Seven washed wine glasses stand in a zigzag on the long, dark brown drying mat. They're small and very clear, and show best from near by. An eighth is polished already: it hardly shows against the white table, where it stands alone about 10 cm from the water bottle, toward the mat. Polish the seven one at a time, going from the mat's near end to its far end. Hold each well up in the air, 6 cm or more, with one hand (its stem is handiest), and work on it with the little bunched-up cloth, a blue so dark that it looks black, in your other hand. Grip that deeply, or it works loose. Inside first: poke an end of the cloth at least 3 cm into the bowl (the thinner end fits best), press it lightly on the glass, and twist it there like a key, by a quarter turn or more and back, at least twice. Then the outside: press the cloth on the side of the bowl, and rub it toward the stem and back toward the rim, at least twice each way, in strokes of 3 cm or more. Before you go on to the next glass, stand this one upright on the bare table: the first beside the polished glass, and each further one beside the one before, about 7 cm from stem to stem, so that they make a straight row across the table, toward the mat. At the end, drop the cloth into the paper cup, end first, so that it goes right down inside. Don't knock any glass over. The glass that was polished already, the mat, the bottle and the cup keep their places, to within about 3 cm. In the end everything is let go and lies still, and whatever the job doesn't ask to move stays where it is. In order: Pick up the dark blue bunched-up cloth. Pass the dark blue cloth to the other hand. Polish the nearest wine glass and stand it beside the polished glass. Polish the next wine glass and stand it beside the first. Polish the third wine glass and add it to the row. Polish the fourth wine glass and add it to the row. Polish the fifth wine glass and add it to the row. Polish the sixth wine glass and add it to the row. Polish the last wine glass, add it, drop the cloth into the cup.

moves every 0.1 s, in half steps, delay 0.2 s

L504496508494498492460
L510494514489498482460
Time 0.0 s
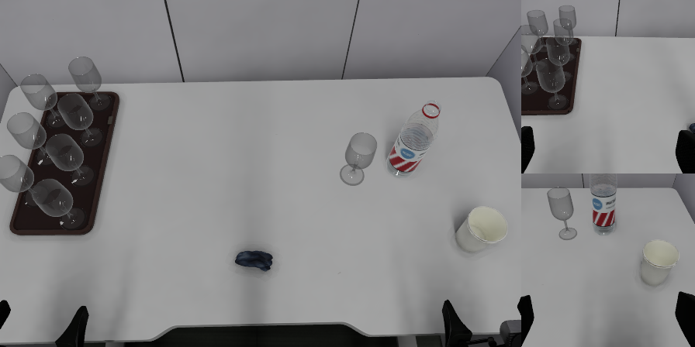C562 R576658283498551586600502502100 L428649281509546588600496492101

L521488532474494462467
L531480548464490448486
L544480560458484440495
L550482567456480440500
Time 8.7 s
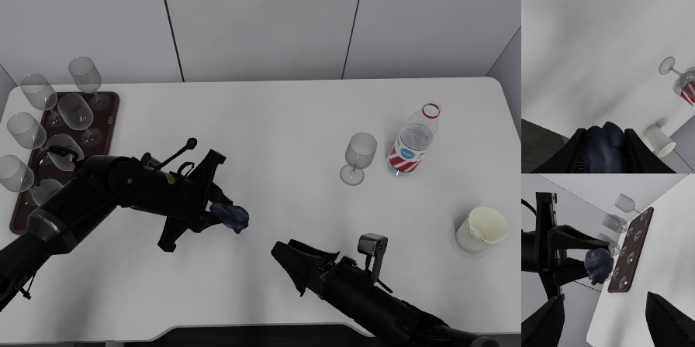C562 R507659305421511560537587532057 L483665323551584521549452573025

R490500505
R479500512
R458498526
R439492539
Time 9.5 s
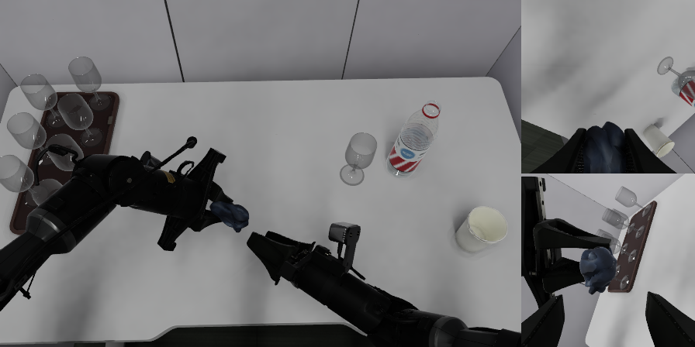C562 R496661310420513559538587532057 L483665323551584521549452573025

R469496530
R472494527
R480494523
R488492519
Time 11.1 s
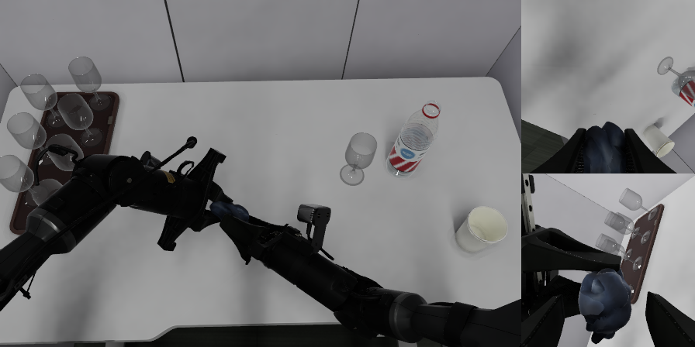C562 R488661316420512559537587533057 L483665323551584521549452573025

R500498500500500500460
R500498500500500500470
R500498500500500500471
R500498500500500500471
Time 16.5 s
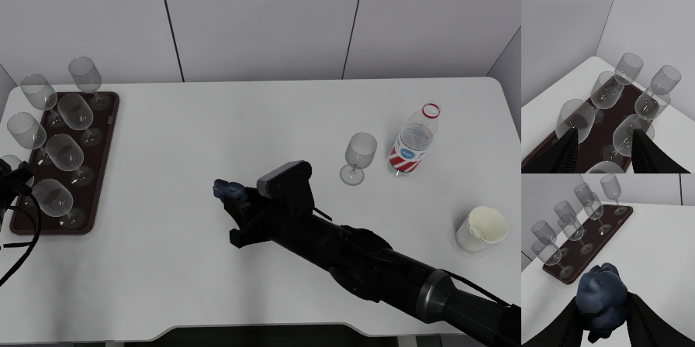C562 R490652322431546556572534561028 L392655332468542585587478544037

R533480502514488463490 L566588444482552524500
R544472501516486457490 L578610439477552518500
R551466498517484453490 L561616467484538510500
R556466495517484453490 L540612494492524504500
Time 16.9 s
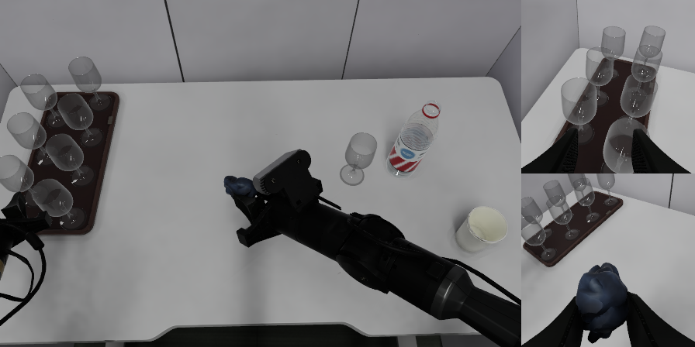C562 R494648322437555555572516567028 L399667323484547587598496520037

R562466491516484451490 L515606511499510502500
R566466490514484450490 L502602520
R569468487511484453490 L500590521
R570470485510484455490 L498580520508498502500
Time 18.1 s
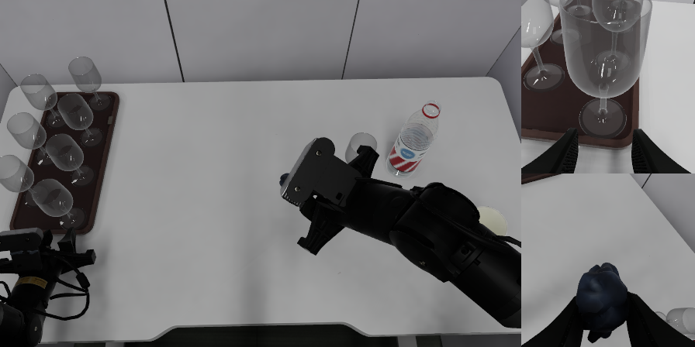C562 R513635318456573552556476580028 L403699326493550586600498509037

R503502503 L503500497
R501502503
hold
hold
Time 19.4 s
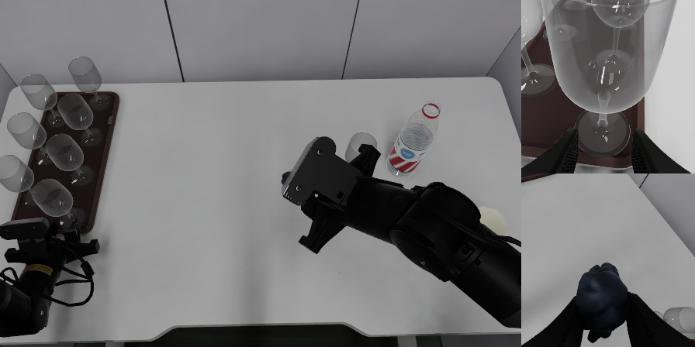C562 R513635318457573553556475579028 L402705334493551586599497510037

L493504527
L493502521
L494500513
L495500509
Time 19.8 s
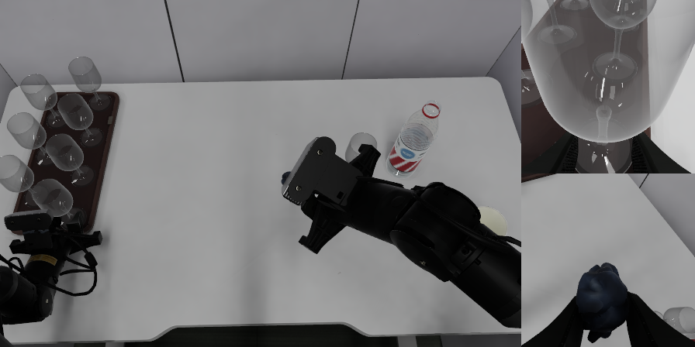C562 R513635318457573553556475579028 L402707338493550586599497510037

L497498510
L497496510
L495494509
L495496509
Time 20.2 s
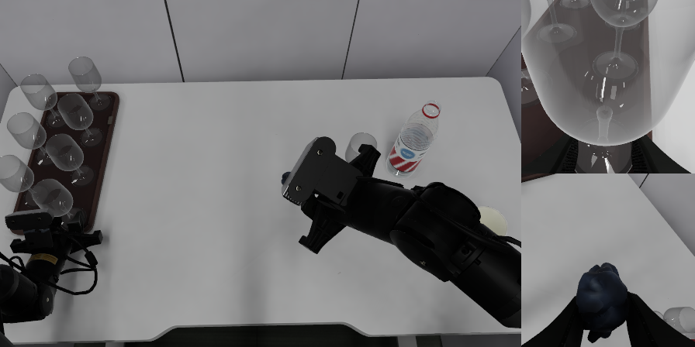C562 R513635318457573553556475579028 L402708338493551586599497510037

L496496507
L497498503
hold
hold
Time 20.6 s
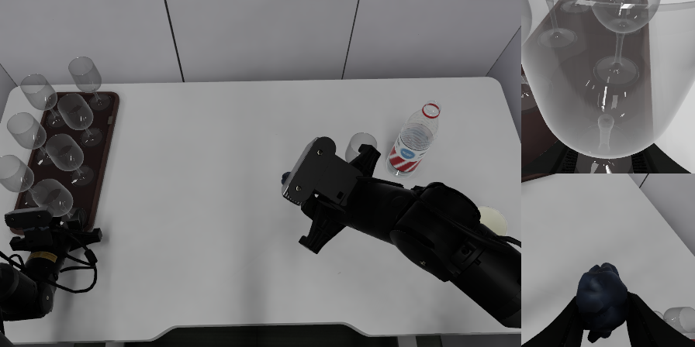C562 R513635318457573553556475579028 L401707339493550586599498510037

hold
L500500500499500502463
L503500499499502502463
L501500498500500500479
L500502500500500500494
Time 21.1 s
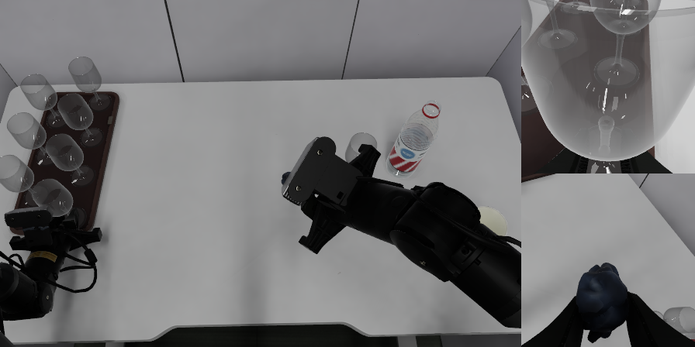C562 R513635318457573553556475579028 L401707339493550587600498510007

L501502498500500500494
L501500498500500500494
L501492498
L501482496
L503450463
L506418430
L519398407499506504494
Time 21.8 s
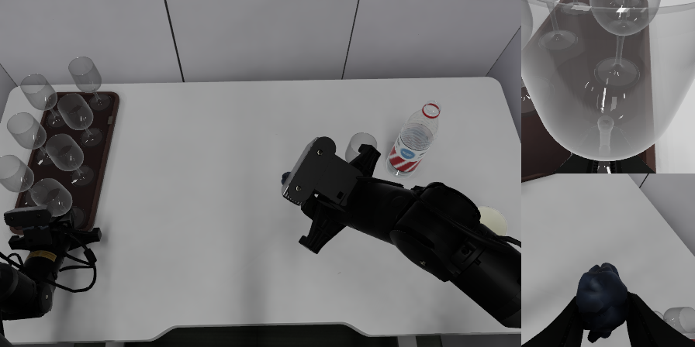C562 R513635318457573553556475579028 L401704339492549587600499510007

L534394400498512508494
L567412461496532524494
L594434520496548539494
L613452566499556548494
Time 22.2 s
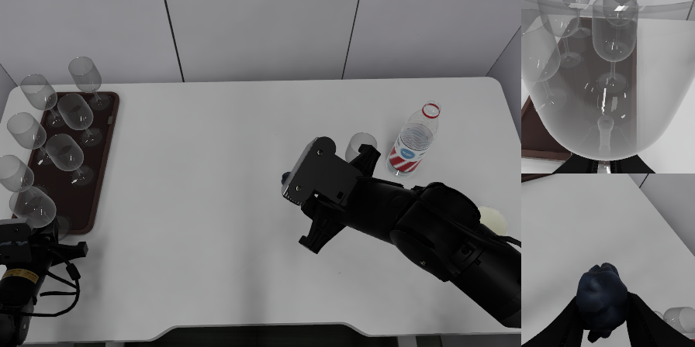C562 R513635318457573553556475579028 L406686325495548587600504503007

L619454589505556550494
L627458587512554548494
L632466580512552546494
R499506504 L640470566513550544494
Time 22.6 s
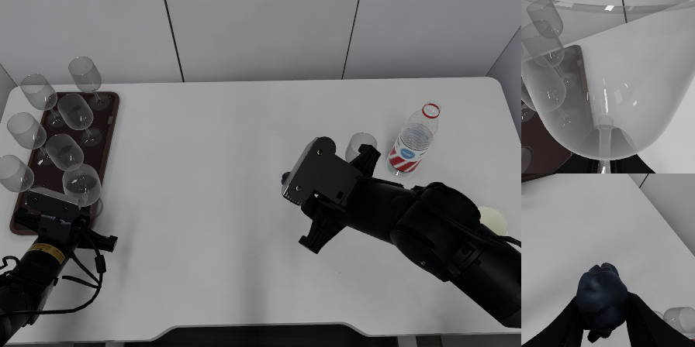C562 R513635318457573553556475579028 L426679338512549587590532469007

R496512505 L645470557516548543494
R493520510 L652470543519548540494
R489526515 L653470535519546538494
R491522514 L655470521522546535494
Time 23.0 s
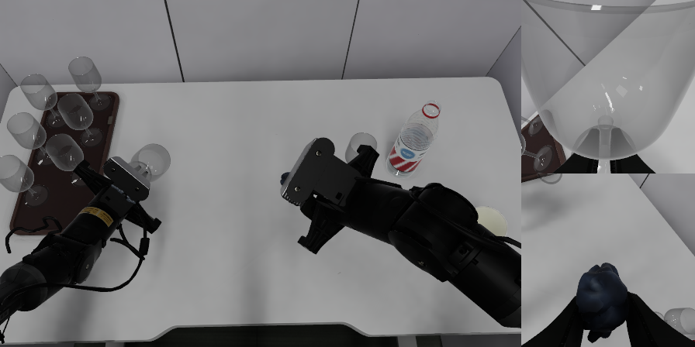C562 R513637319457573553556475579028 L451675348527546584565556449007

R494516513 L658470513523546533494
R499508508 L642474504522540528494
R501504504 L625476496520534523494
R503502503 L588480495514522515494
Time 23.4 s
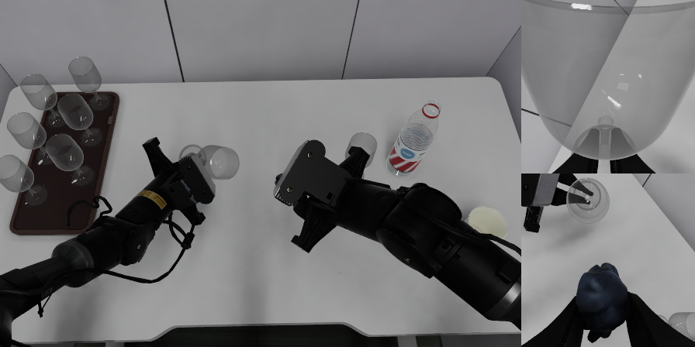C562 R511640320457573553555475579028 L477671350541543580537573442007

R503500503 L560484496510516509494
R503500503 L532490500505508504494
L516492501
L508494501
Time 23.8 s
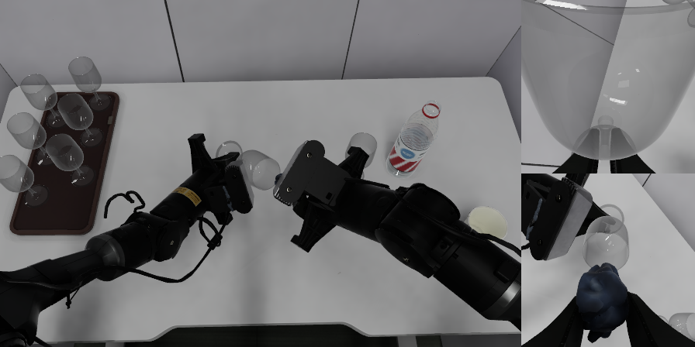C562 R511640320457573553556475579028 L489669349547542578524579443007

L506492502
L506492502
L506492502
L504494501
L502496501
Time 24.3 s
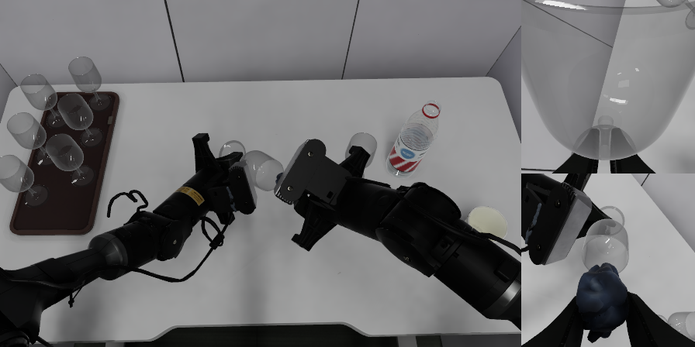C562 R512640321457573553556475579028 L490669350547542578523579444007

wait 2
R491506510
R483512520
R470526534
R461536544
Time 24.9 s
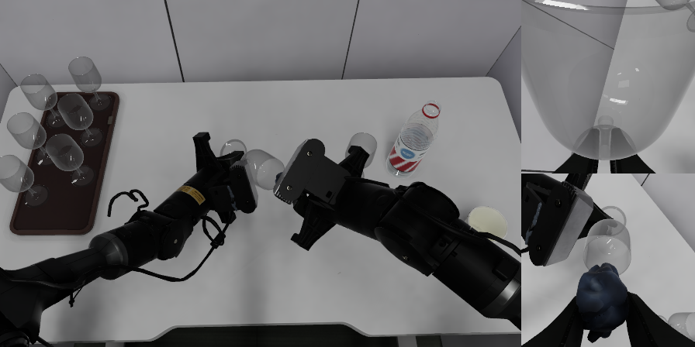C562 R511642322457573553556475579028 L490669350547541578524579444007

R464542541
R469546536
R486538518
R496534505
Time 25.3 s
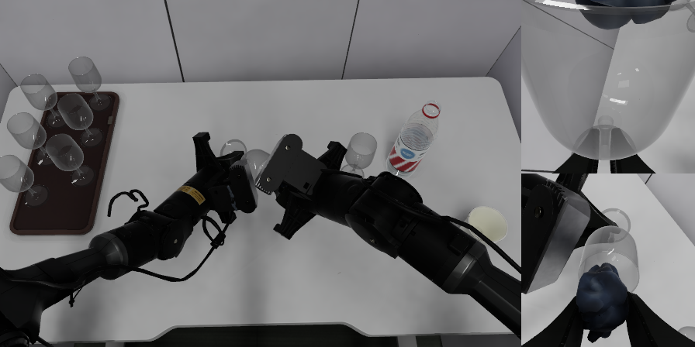C562 R505649328457573553556475579028 L490669350547541578524579443007

R503518499
R503510497
R504506495 L499496502
R504506495 L499496502
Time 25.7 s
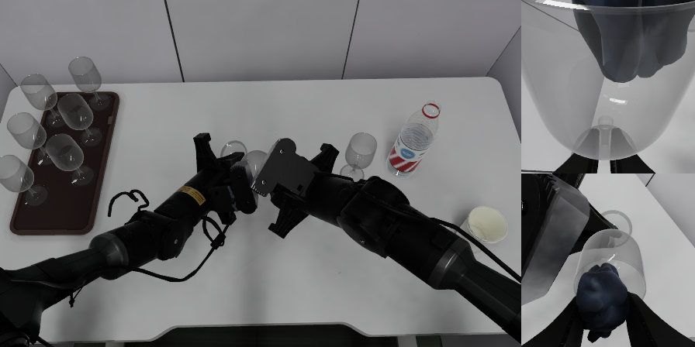C562 R504653329456572554555474579028 L490669349547542577523579443007

R504506495 L499496502
R504506495 L499496502
R504504495 L499496502
R501504496 L499496502
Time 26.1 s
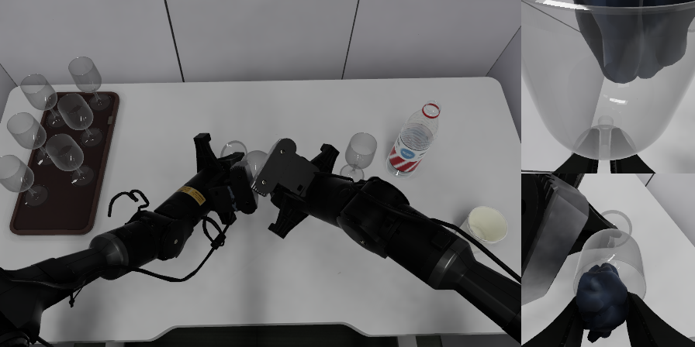C562 R504653329456572554556475579028 L490669349548542577523579443007

R501504496 L497498503
R501504496 L497498503
R503504499 L497498503
R503504499 L499498502
R503504499
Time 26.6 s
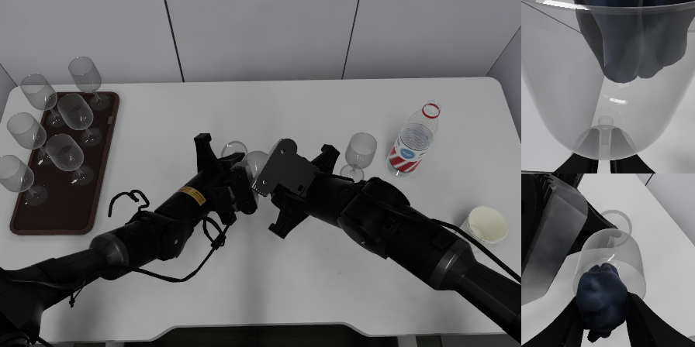C562 R505653329457572554556475579028 L490669349548542577523579443007

R501504498
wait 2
R501504496481528519490
R501504496463556543490
R501504496446584564490
R497504495438598577490
R496502494433606584490
R496502494431608585490
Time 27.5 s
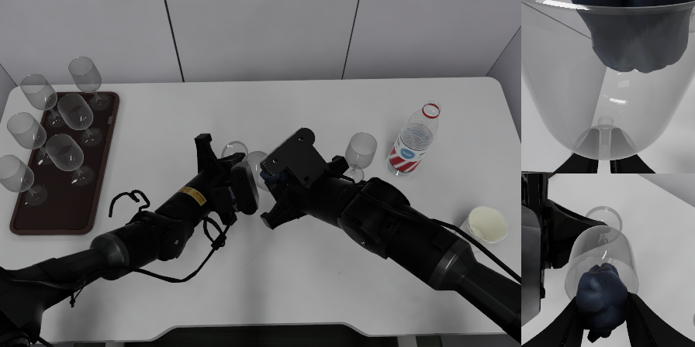C562 R505653329457573554585512552028 L490669349548542577523579443007

R495502496431608585490
R497500497433608585490
R496498501436602580490
R497498501440594575490
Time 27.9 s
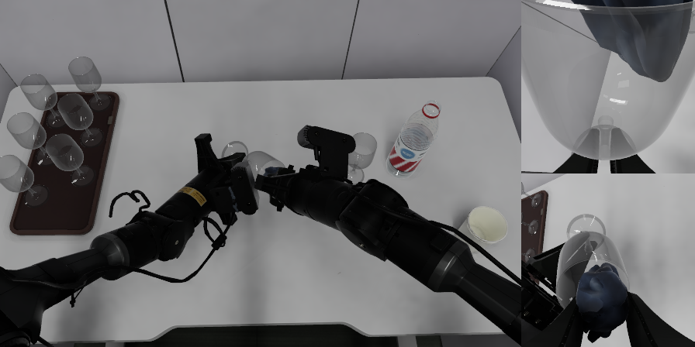C562 R504653328457572554578560483028 L490669349548542577523579443007

R499500502479532525490
R497502501515474480490
R496502499544426443490
R498502499559404427490
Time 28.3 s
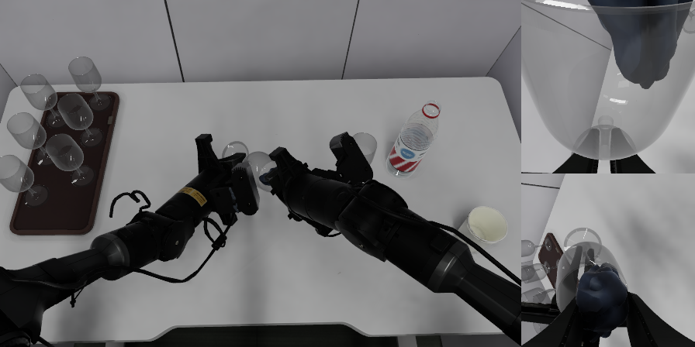C562 R504653328456572554555569453028 L491669349548542577523579443007

R500504500566394418490
R502504501567392415490
R501504503567392415490
R501502503567392415490
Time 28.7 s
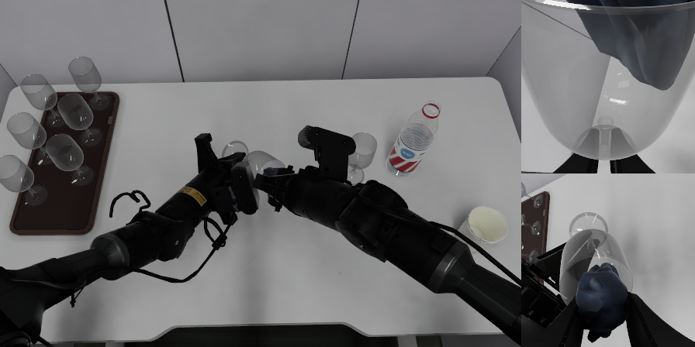C562 R504653328456572554589542516028 L491669349548541577524579443007

R503502503564398420490
R503502503560406425490
R502504501519466473490
R501506498481526519490
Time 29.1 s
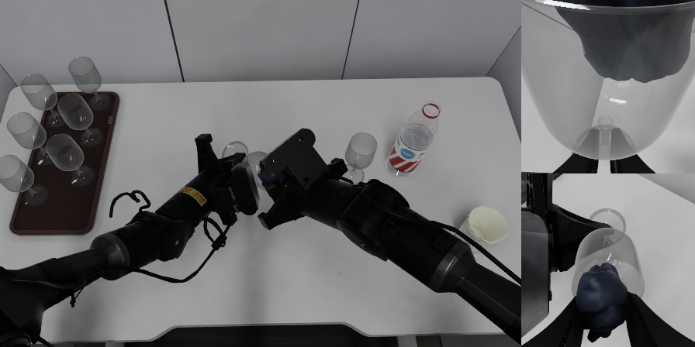C562 R505653329457572554568488572028 L490669349548542577523579443007

R501506498452574558490
R499506497438596575490
R497504497431606583490
R495502496431608585490
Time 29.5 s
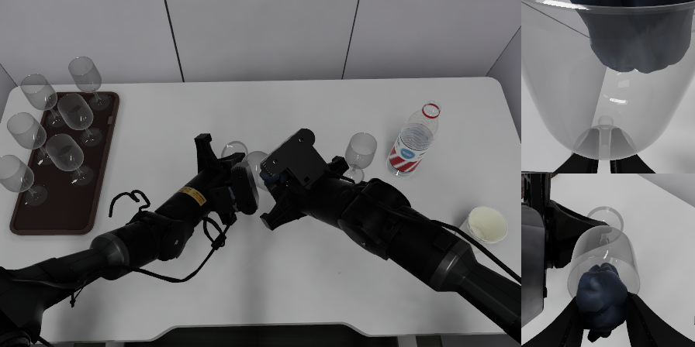C562 R505653329457572554585512552028 L490669349548542577523579443007

R495502496431608585490
R494500498431608585490
R496500501436602580490
R495498503440594575490
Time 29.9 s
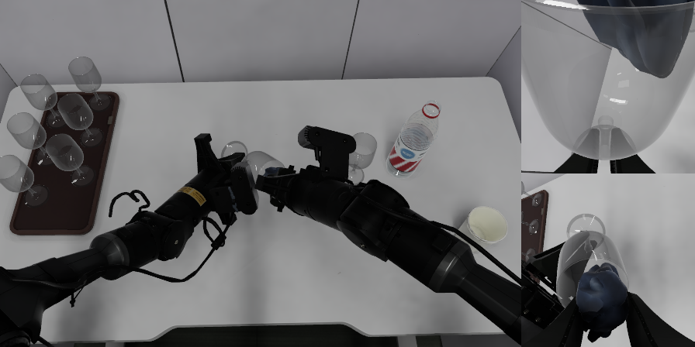C562 R504653328456572554578560483028 L490669349548542577523579443007

R497502501477534526490
R497504501515474480490
R496504499546426443490
R498504499560404425490
